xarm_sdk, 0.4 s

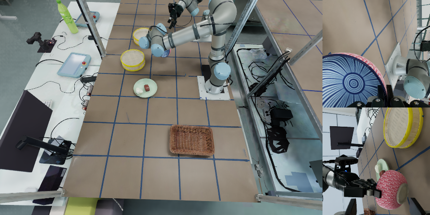R 395 -76 273, 49 78 -39, -18 -35 -92, 76. L 427 72 215, -47 -72 -51, -25 -44 86, 8. Camera 447 1126 1014, 0 -48 -88, -100 -3 2
right.set_servo_cartesian([395.5, -76.3, 273.1, -113.2, -2.0, -31.3])
right.set_gripper_position(719)
left.set_servo_cartesian([427.1, 72.4, 215.4, 120.5, 1.4, -32.3])
left.set_gripper_position(72)

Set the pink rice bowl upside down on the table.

right.set_servo_cartesian([378.8, -60.7, 265.5, -106.4, 0.0, -32.9])
right.set_gripper_position(727)
left.set_servo_cartesian([435.2, 40.1, 275.0, 89.5, 0.4, -32.8])
left.set_gripper_position(0)
